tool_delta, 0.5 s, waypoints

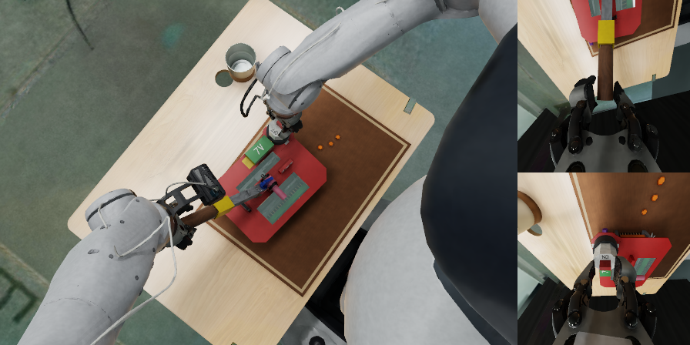R 52 973 288, -1 100 -1, 72 0 -69, 33. L -143 859 51, 18 98 10, 59 -2 -81, 28. Camera 1109, 0 98 17, 100 0 0

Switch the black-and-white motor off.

R507504476500500500501 L510503502500500500494
